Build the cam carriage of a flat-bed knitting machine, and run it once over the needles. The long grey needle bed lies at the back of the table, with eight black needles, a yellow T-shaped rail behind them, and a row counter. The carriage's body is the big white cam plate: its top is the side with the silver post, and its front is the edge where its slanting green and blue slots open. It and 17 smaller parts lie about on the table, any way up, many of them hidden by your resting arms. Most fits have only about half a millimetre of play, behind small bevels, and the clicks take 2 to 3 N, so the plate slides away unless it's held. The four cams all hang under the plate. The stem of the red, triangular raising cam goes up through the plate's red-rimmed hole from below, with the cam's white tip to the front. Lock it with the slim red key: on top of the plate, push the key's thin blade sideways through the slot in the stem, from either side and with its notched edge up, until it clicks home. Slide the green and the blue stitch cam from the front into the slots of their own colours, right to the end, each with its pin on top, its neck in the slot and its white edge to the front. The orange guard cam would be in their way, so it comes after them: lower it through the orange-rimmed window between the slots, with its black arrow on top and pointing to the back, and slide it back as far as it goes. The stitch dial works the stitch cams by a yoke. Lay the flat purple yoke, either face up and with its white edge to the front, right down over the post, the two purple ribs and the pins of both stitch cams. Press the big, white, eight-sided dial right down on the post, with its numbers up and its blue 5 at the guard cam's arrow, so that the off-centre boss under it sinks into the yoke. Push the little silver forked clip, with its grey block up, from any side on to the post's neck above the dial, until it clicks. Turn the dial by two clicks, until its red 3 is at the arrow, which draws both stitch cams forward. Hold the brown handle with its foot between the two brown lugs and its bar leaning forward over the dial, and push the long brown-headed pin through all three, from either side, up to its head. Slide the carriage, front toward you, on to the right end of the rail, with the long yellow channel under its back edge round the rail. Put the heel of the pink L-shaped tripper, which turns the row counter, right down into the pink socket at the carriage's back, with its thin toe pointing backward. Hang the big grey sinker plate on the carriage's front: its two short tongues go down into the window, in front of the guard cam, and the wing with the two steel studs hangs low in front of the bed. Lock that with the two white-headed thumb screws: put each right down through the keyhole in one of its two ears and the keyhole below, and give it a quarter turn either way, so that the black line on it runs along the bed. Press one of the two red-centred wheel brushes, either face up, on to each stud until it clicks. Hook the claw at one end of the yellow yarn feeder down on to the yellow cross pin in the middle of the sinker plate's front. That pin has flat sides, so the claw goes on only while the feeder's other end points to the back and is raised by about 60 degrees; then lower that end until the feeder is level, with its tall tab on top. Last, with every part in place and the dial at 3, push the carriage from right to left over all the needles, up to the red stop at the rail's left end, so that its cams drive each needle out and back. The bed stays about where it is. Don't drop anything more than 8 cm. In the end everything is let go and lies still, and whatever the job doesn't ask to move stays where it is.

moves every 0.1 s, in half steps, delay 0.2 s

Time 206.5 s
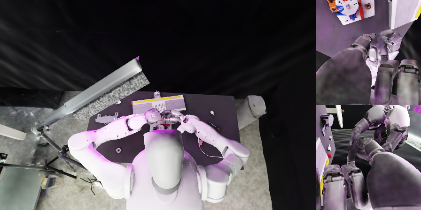C566 R507783351403503475519441421018e614753285 L507783351531590532574456551017e402728292

hold
hold
hold
R500500500500500500523
R500500500500500500523
R500500500500500500517
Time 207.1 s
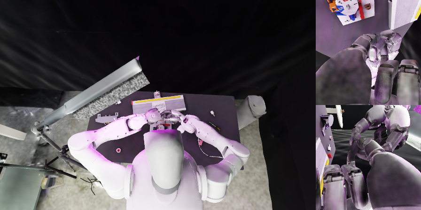C566 R507783351403503475519441421019e614753285 L507783351531590532574456551017e402728292

hold
hold
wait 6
R518506501e508496492
R552518499e521490481
R560522497e523488479
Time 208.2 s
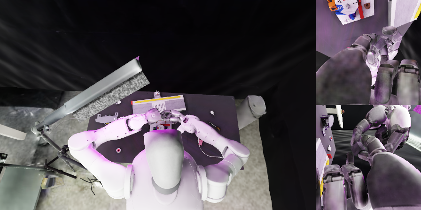C566 R508783350403503474519441421036e614753284 L507783351531589532574456551017e402728292

R532512500e513494489
R506502498
hold
hold
hold
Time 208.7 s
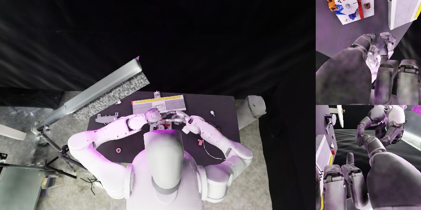C566 R516786350403503475519441421036e617752281 L507783351531589532574456551017e402728292

hold
R500500500500500500462
R500500500500500500462
R500500500500500500491
hold
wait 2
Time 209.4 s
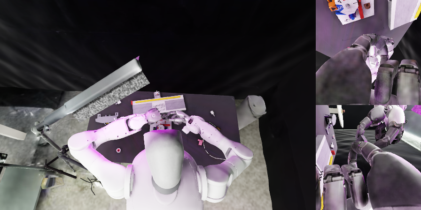C566 R516786350403503475519441421000e617752281 L507783351531589532574456551017e402728292

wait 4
R502504500e500500500
R502512502506500494500e498502500
R502524502515498485500e498502502
R504534504521496481500e496502504
R508542506525496477500e494504504
R510548507530494472500e494506504
R512552509534492470500e492506504
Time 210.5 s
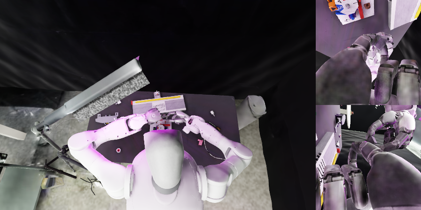C566 R517792351405518474514449415000e616752282 L507783351531589532574456551017e402728292

R513552511536490470500e492506506
R514552509536490470500e492506506
R515550511536488470500e492506506
R515546511534486472500e492506506
R514540509531488474500e494504506
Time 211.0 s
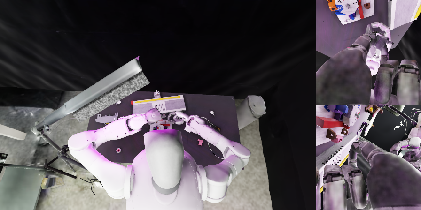C566 R521807353418552478511476403000e615754283 L507783351531589532574456551017e402728292

R514536507527488477500e494504504
R512528507521488481500e494504504
R508520506517492487500e496504502
R504510504510496493500e498502502
Re500500500
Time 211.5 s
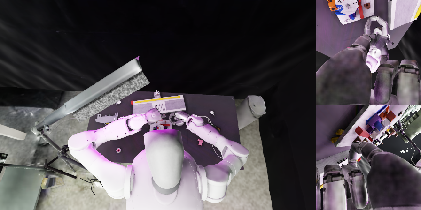C566 R525817355434573485519498402000e613755284 L507783351531589532574456551017e402728292

hold
hold
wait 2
L502502498498500498490e500504500
L512506495494496492490e504516500
L527510489489492485490e508532498
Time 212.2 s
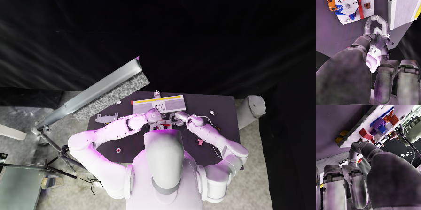C566 R525818355436575487520500402000e613755284 L507783351531589532574456551017e402729292

L537514486483488477490e514548495
L543520482475482473490e517560489
L543524482470476468490e519568481
L537528482468472466490e522576471
L531532484464468466490e522578459
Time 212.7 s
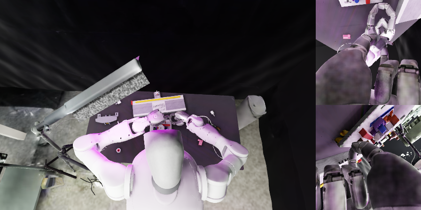C566 R525818355436575487520500402000e613755284 L516786347545586523558453567017e405740289

L521540485460464466490e525578451
L509546486458462468490e523572441
L497552488457460474490e524564435
L487554487459462478490e522556433
L481554485463466480490e519544437
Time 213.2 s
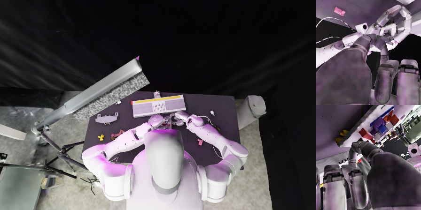C566 R525818355436575487520500402000e613755284 L521796344564575512518470594017e411759278

L479550485469470484490e515532445
L483540487476478491490e512522457
L488524491486486495490e507512474
L496508498496494498490e503504490
hold
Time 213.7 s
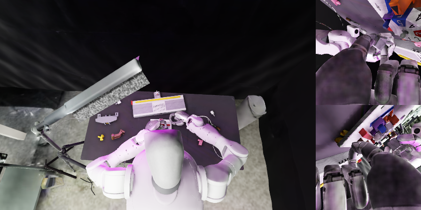C566 R525818355436575487520500402000e613755284 L516808341572569510489497599017e415769264

hold
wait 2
R500504500
R500506500
R500508498
R500508498
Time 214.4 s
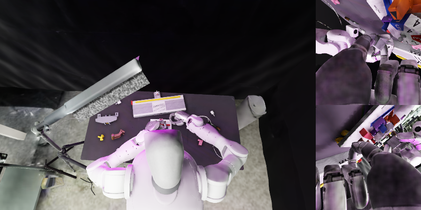C566 R525818355436575487520500402000e613755284 L516808341572569510488498599017e416769263

R500508498
R498508498
R498508498
R500506498
R500508498
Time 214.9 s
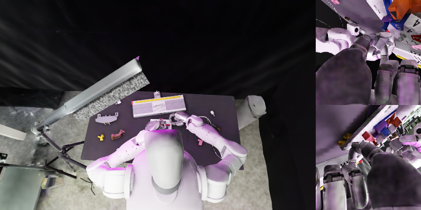C566 R525820355436575487520500402000e612756284 L516808341572569510488498599017e416769263

R500506498
R500508498
R502512498
R502510496
R502510496
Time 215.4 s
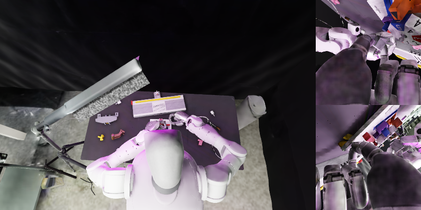C566 R524820356435575487521501402000e612756284 L516808341572569510488498599017e416769263

R504510496
R504510496
R504510496
R504510496
R504510496
R504510494
R504510494
R504510496
R504510496
R504510496
R504510496
R504510494
R504508494
R504506496
R504506496
R504506494
R504508494
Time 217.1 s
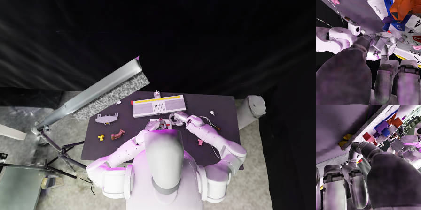C566 R524820356435575488520502402000e611756284 L516808341572569510488498599017e416769263

R502508496
R502506496
R502506496
R502508496
R502508496
R502506496
R502506496
R504508496
R504508496
R502506496
R502506496 L498504500502504502490
R502508496 L498508502502506506490
R502508496 L498508502502506506490
R502506496 L498506502504506506490
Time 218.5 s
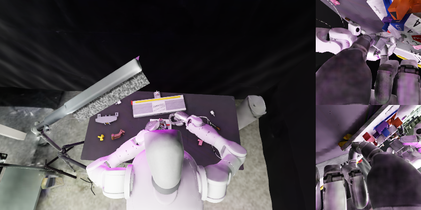C566 R524820356435575488520501402000e611756284 L516809341571569510490497599017e415769263

R502506496 L498508500504506506490
R504508496 L498506500e504506492
R504508496 L496504500e505508488
R502506496 L498506498
R502506496 L496508500500500498490
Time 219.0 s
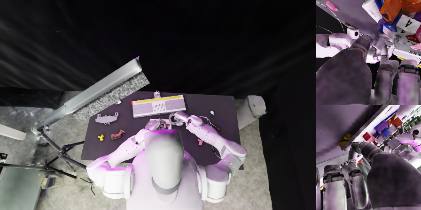C566 R524820356435575488520501402000e611756284 L515810341569572509494494600017e416769264

R502508496 L496506500
R502508496 L496504500500500498490
R504506496 L496506500
R504506496 L496508500
R502506496 L498504500
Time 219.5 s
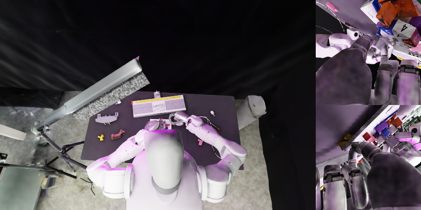C566 R524820356435575488520501402000e611756284 L515812341570571509494494600017e416769263

R502508496
R502508496
R502506496
R504506496
R504508496
R502508496
R502506496
R504506496
R502508496
R502508496
R504506496
R504506496
R502506496 L500502500
R502508496 L500504500
R504508496 L500504500
R504506496
R502506496
R502506496
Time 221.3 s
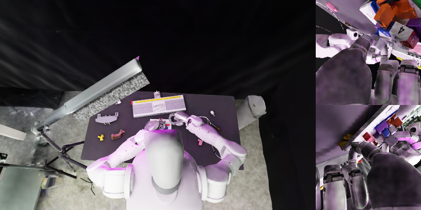C566 R524820356435575488520501402000e611756284 L514812342570571509494494600017e416769262

R502508496
R504508496
R504506496
R502506496
R502506496
R504508496
R504508496
R502506496
R502506496
R504508496 L498502496
R504508496 L498502494
R502506496 L496502496
R502506496 L494502498
R504508496 L494502500
R504508496 L494502500
R502506496 L492502500
R502506496 L494502500
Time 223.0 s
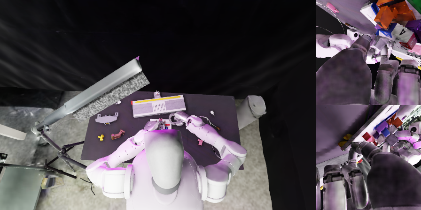C566 R524820356435575488520501402000e611756284 L514812341570571509494494600017e415769262

R504508496 L494502500
R504508496 L492502500
R504506496 L494502500
R504506496 L496502500
R504508496
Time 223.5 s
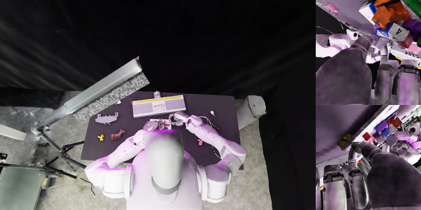C566 R524820356435575487521501402000e611756284 L512812341570571509494494600017e414768262

R504508498
R504506498
R504506498
R504508498
R504508498
R504506498
R504506498
R504506498
R504508498
R504508498
R504506498
R504506498 L500502500
R504506498 L502500500
R504508498 L502500500498500500515
R504508498 L500500500498500500515
R504506498 L500500500500500500513
R504506498 L502496500
R504506498 L502496500
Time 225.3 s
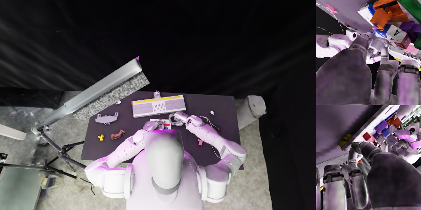C566 R524820356435575487521501402000e611756284 L512813341570571508494495600026e414768262

R504508498
R504508498
R504506498 L502500500500500500472
R504506496 L502500500500500500472
R504506498 L500500500500500500485
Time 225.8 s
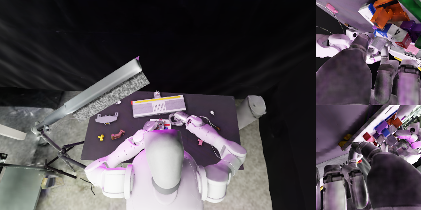C566 R524820356435575487521501402000e611756284 L512813341570571508494495600022e414768262

R504506498 L500500500500500500485
R504508496 L500500500500500500485
R504508496
R504506498
R504506498
R504506496
R504506496
R504508498
R504508498
R504506498
R504506498
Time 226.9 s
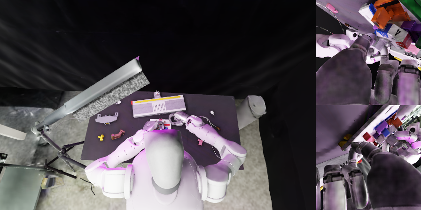C566 R524820356435575487521501402000e611756284 L512813341570571508494495600018e414768262

R504506498
R504506498
R504506498
R504506498
R504506498 L498500500
R504506498 L498502502
R504506498
R504506498
R504506498
R504506498
R504506498
R504506498
R504506498
R504506498
R504506498
R504506498
R504506498
R504506498
R504506498
R504506498 L496500500
R504506498 L494500500
R504506498 L492500500
R504506498 L492500500
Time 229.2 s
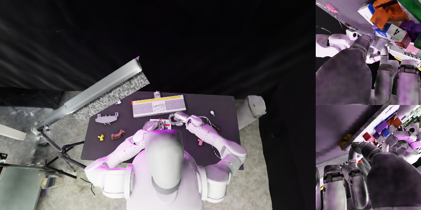C566 R524820356435575487521501402000e611756284 L511813341570571508494494600018e414768262

R504506498 L492500500
R504506498 L496500500
R504506498
R504506498
R504506498
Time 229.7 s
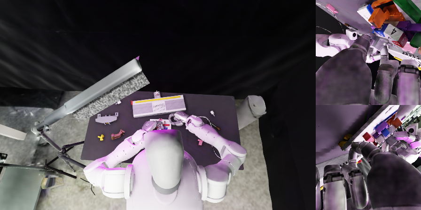C566 R524820355435575487521501402000e611756284 L510813341570571508494495600018e413768261

R504506498
R504506498
R504506498
R504506498
R504506498
R504506498
R504506498
R504506498
R504506498
R504506498
R504506498 L498500500500500500522
R504506498 L498500500500500500522
R504506498 L498500500500500500516
R504506498
R504506498
R504506498
R504506498
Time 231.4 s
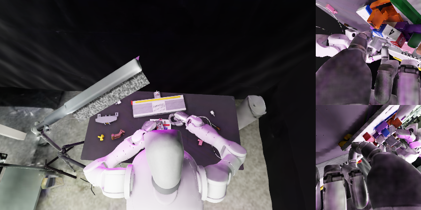C566 R524820355435575487521501402000e611756284 L509813341570571508494495600035e412767261

R504506498
R504506498
R504506498
R504506498
R504506498
R504506498
R504506498
R504506498
R504506498
R504506498
R504506498
R504506498
R504506498
R504506498 L490490499e492494498
R504506498 L474472499e474480493
R504506498 L470472496e472476493
R504506498 L484488497e486488495
R504506498 L496498500
R504506498
R504506498
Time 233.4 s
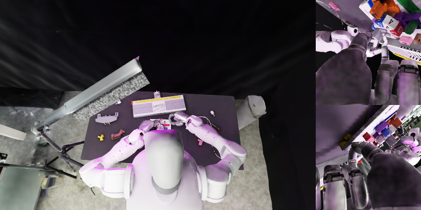C566 R524820355435575487521501402000e611756284 L505808341570571508494494600035e409764260

R504506498
R504506498
R504506498
R504506498
R504506498
R504506498
R504506498
R504506498
R504506498
R504506498
R504506498 L500500500500500500530
R504506498 L500500500500500500530
R504506498 L500500500500500500516
R504506498
R504506498
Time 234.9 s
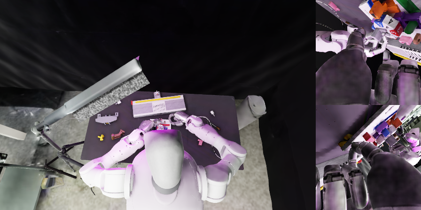C566 R524820355435575487521501402000e611756284 L505808341570571508494495600063e409764260

R504506498
R504506498
R504506498
R504506498
R504506498
R504506498
R504506498
R504506498
R504506498
R504506498
R504506498
R504506498
R504506498
R504506498
R504506498
R504506498 L506498498502504500500e500500504
R504506498 L524492497504512500500e503500518
R504506498 L544486496506522500500e508498536
R504506498 L560478493510532499500e511494555
R504506498 L571476488512540501500e514488569
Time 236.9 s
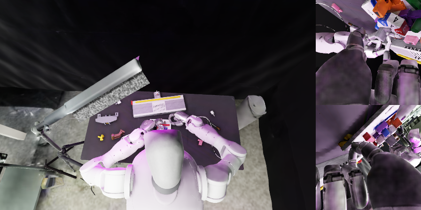C566 R524820355435575487521501402000e611756284 L509807340570571505500493600064e409763264

R504506498 L571476484514544505500e518480579
R504506498 L565478481516548509500e519470585
R504506498 L553484479515550513500e519460587
R504506498 L537488482515550517500e520450583
R504506498 L519496485513546521500e520444577
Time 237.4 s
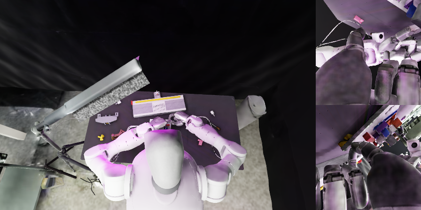C566 R524820355435575487521501402000e611756284 L526802335565575485540483590064e413758282

R504506498 L503502490513542521500e518440567
R504506498 L490504497511536521500e515442555
R504506498 L484504503509528521500e514448543
R504506498 L484502505507520516500e510460531
R504506498 L490500505504510508500e505476516
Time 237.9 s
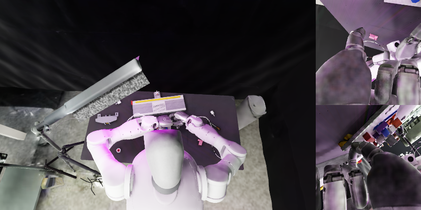C566 R524820355435575487521501402000e611756284 L528802332541587473574485566064e418744300

R504506498 L496500502e502490506
R504506498
R504506498
R504506498
R504506498
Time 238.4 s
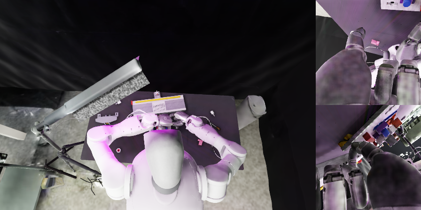C566 R524820355435575487521501402000e611756284 L526802333535590472579488560064e419738304

R504506498
R504506498
R504506498
R504506498
R504506498
R504506498
R504506498
R504506498
R504506498
R504506498 L492506504502506506500e506490508
R504506498 L471522512505518518500e515464525
R504506498 L442532529510528533500e526436539
R504506498 L415528550514530541500e530420542
R504506498 L407516559514526539500e526420533
R504506498 L431504546509516526500e519444519
R504506498 L473498521503506512500e508478506
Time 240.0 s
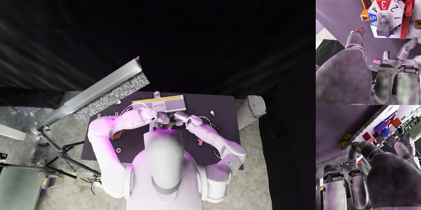C566 R524820355435575487521501402000e611756284 L511809340506597475590506543064e423727311

R504506498 L496500502
R504506498
R504506498
R504506498
R504506498
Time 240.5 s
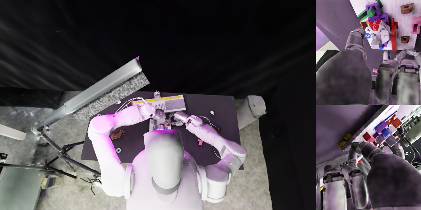C566 R524820355435575487521501402000e611756284 L505809344496597477591513539064e425721313

R504506498
R504506498
R504506498
R504506498
R504506498
R504506498
R504506498
R504506498
R504506498 L500504500
R504506498 L500508498
R504506498 L500510498
R504506498 L498510498
R504506498 L498510498500500498500
R504506498 L500508500
R504506498 L498508500e506492504
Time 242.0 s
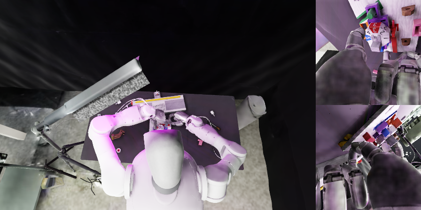C566 R524820355435575487521501402000e611756284 L505811343496597477591513539064e426722313

R504506498 L500508498e506490504
R504506498 L500504500
R504506498 L500506498
R504506498 L500508498
R504506498 L500508498
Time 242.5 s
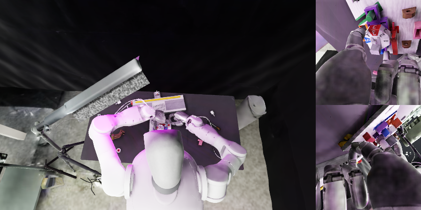C566 R524820355435575487521501402000e611756284 L505813343497597477591512539064e427721313

R504506498 L498506500
R504506498 L498506500
R504506498 L500508498
R504506498 L500506498
R504506498 L500502500500498500480e506490504
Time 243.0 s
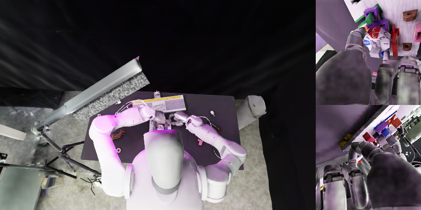C566 R524820355435575487521501402000e611756284 L505815343497597477591512539064e427722313

R504506498 L500500502500498500480e506488504
R504506498 L500498502500500500492
R504506498 L500500500500500498495
R504506498 L500500500500500498495
R504506498 L500500500500500500495
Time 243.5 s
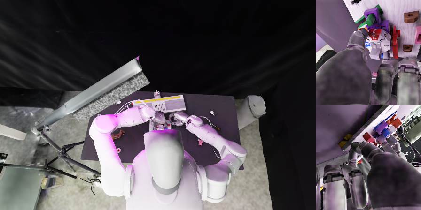C566 R524820355435575487521501402000e611756284 L505815343497597477591512540054e428721314

R504506498 L500500500500500500505
R504506498
R504506498
R504506498
R504506498
R504506498
R504506498
R504506498
R504506498
R504506498
R504506498
R504506498
R504506498
R504506498 L500500500500490500500
R504506498 L500500500500480500500
R504506498 L498498500500476500500
R504506498 L500498500500476500500
R504506498 L500500500500476502500
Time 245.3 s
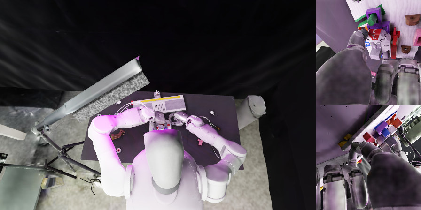C566 R524820355435575487521501402000e611756284 L505815342500597477587512548054e426721313

R504506498 L498500500500476500500
R504506498 L498500500500476500500
R504506498 L500500498500476500500
R504506498 L500498498500476500500
R504506498 L500498500500476500500
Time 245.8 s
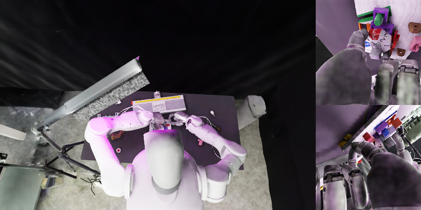C566 R524820355435575487521501402000e611756284 L505815342504597477573512567054e421722310

R504506498 L498500500500478500500
R504506498 L498500498500478500500
R504506498 L500500498500476500500
R504506498 L500500498500476500500
R504506498 L500500498500476500500
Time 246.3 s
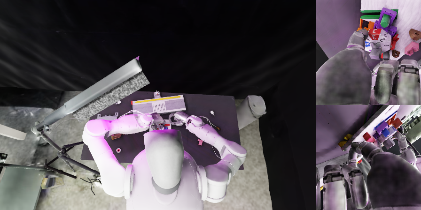C566 R524820355435575487521501402000e611756284 L505815342509597479557512581054e418724308

R504506498 L500500498500476500500
R504506498 L500500498500478500500
R504506498 L500500498500480500500
R504506498 L500500500500488500500
R504506498
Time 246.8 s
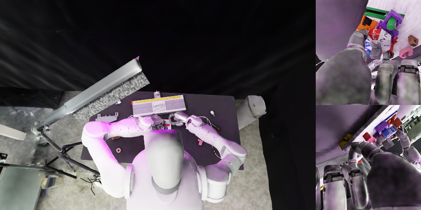C566 R524820355435575487521501402000e611756284 L505815342513597481537512592054e416726306

R504506498 L500498500500500500516
R504506498 L500498500500500500516
R504506498 L500500500500500500509
R504506498
R504506498
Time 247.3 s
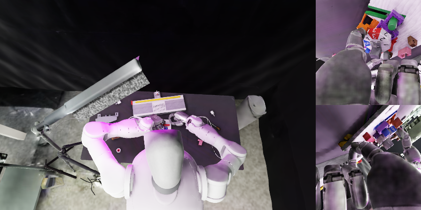C566 R524820355435575487521501402000e611756284 L505815342514597482534512593064e416726306

R504506498
R504506498
R504506498
R504506498
R504506498
R504506498
R504506498
R504506498
R504506498
R504506498
R504506498
R504506498
R504506498
R504506498
R504506498
R504506498 L500500502500516500500
R504506498 L500500502500530500500
R504506498 L502498504500532500500
R504506498 L502500504500532500500
R504506498 L502500502502534500500
R504506498 L502500502502534500500
